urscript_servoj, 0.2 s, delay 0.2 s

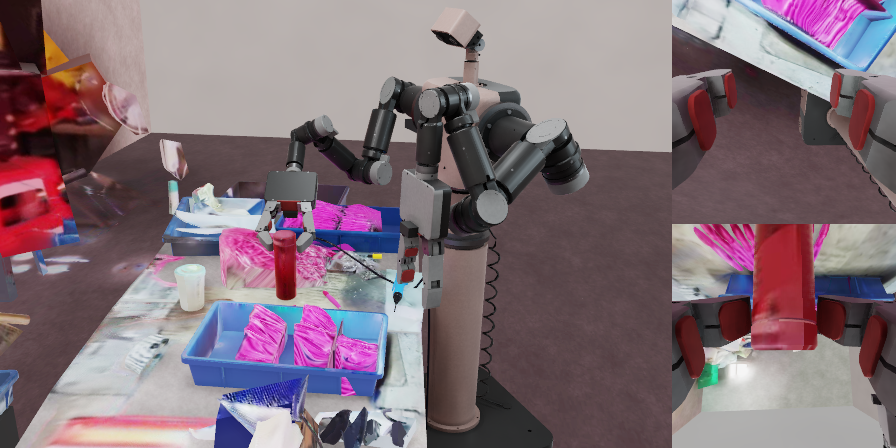R joints -67 106 -109 105 31 -85 -34, 521 -33 159, 34 77 -53, -91 42 2, 39. L joints -148 -73 115 -115 -73 147 -71, 343 412 202, 1 -3 -100, -2 -100 3, 106. Camera 996 1677 874, -32 -88 -34, -94 34 0
servoj([-1.1767, 1.8416, -1.9046, 1.8243, 0.5355, -1.4826, -0.5961]) # right
rq_move(161) # right
servoj([-2.5892, -1.2774, 2.0059, -2.0144, -1.2709, 2.5577, -1.2384]) # left
rq_move(0) # left

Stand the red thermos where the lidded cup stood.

servoj([-1.1542, 1.8449, -1.9039, 1.8575, 0.5395, -1.5143, -0.5662]) # right
rq_move(250) # right
